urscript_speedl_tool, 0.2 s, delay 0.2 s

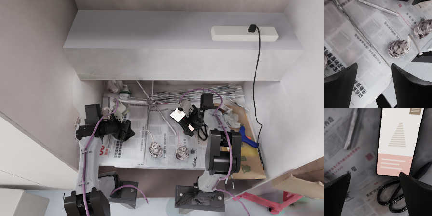R 158 919 450, -44 86 28, 60 5 80, 86. L -141 795 375, 66 58 48, 69 -21 -69, 59. Camera 977, 1 85 53, 100 -1 0

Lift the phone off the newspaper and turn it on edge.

speedl(in_tool([0.024, 0.036, 0.048, -0.02, 0.02, 0.00]), a=5) # right
rq_move(1) # right
speedl(in_tool([0.022, -0.091, -0.022, 0.86, 0.22, -0.49]), a=5) # left
rq_move(83) # left
